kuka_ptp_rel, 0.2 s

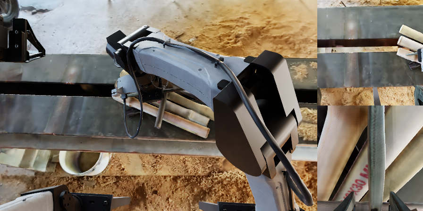R joints 46 129 108 -67 14 -52, 340 43 55, 21 -13 -97, 97 14 19, 37. L joints 13 77 98 -83 5 11, 277 297 304, 48 1 -88, 0 -100 -1, 98. Camera 49 3 554, 44 5 -90, 5 -100 -3

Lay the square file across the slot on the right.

R: PTP_REL {A1 0.03, A2 0.16, A3 0.15, A4 -0.05, A5 0.00, A6 0.03}
R: GRIP(36.2)
